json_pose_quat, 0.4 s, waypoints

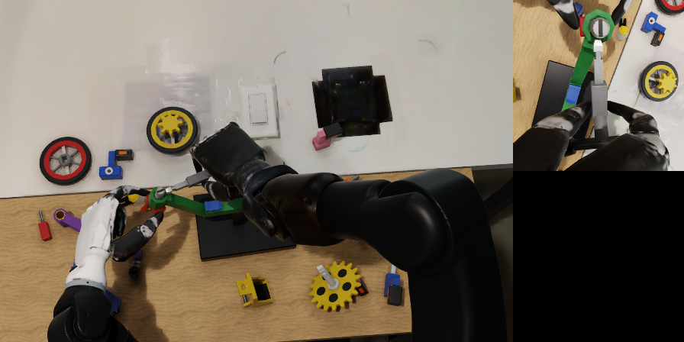R 480 60 203, 7 31 -95, 93 31 17, 13, tips 14 92 167, 13 124 187, 6 91 124, -8 97 116, -31 110 118. L 453 138 184, 40 -82 -42, 91 41 6, 32, tips -12 95 163, -12 149 170, -3 110 116, 11 112 111, 35 114 109. Camera 139 15 1118, 35 -4 -94, -12 -99 0
{"right": {"position": [0.480, 0.060, 0.203], "rotation": [0.062, -0.567, -0.807, -0.151], "gripper": 0.013, "thumb": [0.014, 0.092, 0.167], "index": [0.013, 0.124, 0.187], "middle": [0.006, 0.091, 0.124], "ring": [-0.008, 0.097, 0.116], "little": [-0.031, 0.110, 0.118]}, "left": {"position": [0.453, 0.138, 0.184], "rotation": [0.466, 0.472, 0.699, -0.269], "gripper": 0.032, "thumb": [-0.012, 0.095, 0.163], "index": [-0.012, 0.149, 0.170], "middle": [-0.003, 0.110, 0.116], "ring": [0.011, 0.112, 0.111], "little": [0.035, 0.114, 0.109]}}

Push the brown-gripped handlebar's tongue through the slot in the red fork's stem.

{"right": {"position": [0.478, 0.069, 0.205], "rotation": [0.062, -0.565, -0.809, -0.150], "gripper": 0.000, "thumb": [0.015, 0.091, 0.168]}, "left": {"position": [0.453, 0.138, 0.185], "gripper": 0.000, "thumb": [-0.012, 0.094, 0.163], "index": [-0.012, 0.148, 0.170]}}
